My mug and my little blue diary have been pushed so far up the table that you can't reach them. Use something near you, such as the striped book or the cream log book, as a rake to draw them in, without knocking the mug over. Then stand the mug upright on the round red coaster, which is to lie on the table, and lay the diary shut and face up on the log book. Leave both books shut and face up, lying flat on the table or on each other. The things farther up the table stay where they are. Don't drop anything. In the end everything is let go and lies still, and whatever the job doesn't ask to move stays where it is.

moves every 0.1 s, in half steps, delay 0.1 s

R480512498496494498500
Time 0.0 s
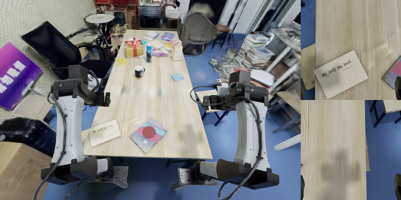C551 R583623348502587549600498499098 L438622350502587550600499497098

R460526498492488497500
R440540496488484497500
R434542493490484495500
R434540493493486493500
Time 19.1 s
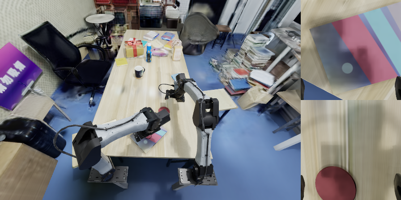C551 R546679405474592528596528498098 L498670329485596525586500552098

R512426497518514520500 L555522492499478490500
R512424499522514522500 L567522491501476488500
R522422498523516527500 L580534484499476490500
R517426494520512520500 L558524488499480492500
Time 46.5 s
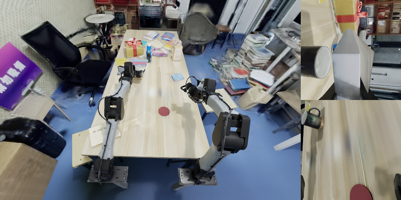C551 R566653403457556571571570488098 L465652468500521598503402521018

L504494500
L502492500
L500494500
hold
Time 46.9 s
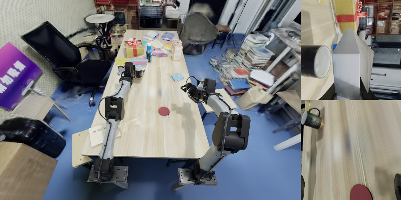C551 R566653403457556571571570488098 L465652468499520598502402520018

hold
hold
L500518502494500501490
L501534506490500501490
L501556508486500503490
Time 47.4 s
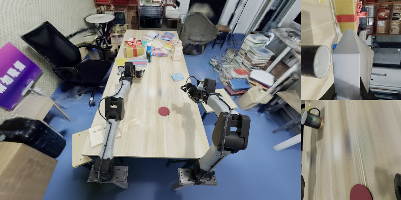C551 R566653403457556571571570488098 L465652468499521598502402521018

L501578508482500502490
L499580506486500503490
L500572504492500501490
L499546494490500501490
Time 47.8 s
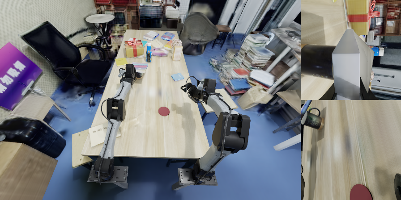C551 R566653403457556571571570488098 L465660469499527596503404527018

L498548482482500502490
L496534465471500505490
L493520451463500506490
L492512437457500510490
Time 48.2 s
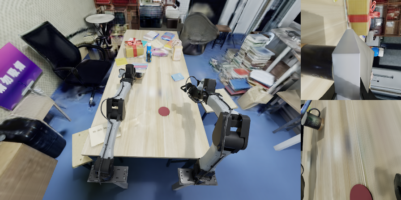C551 R566654403457556571571570488098 L465660468499530595502405530018

L491518431457502510490
L490522423457502510490
L489526414455502509490
L488532404459502510490
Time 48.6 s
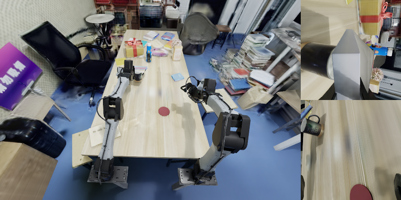C551 R566654403457556571571570488098 L464654459498545589503411545018

L486542398463502508490
L485548392471504509490
L485550390475504507490
L488550416479504508490
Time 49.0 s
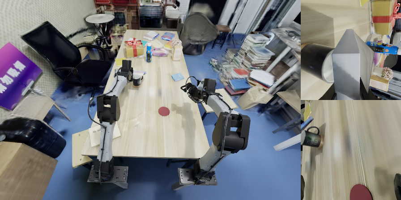C551 R566654403457556571571570488098 L462653446497554584504416554018

L489546414481504506490
L487546406483504506490
L489544414481504506490
L491524435481504506490
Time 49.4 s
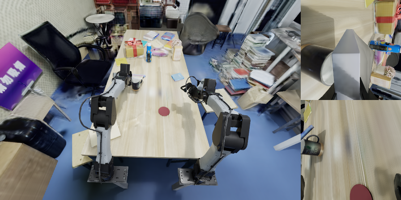C551 R566654403457556571571570488098 L461653435497555583504417555018

L495506455485504507490
L494480461487504507490
L495460467489504505490
L495430469510504503490
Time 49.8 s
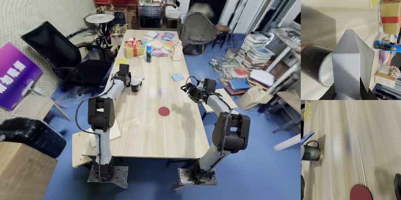C551 R566654403457556571571570488098 L460652431497560580505420560018

L495400469530504501490
L495412469528504501490
L496438465514504501490
L497472474
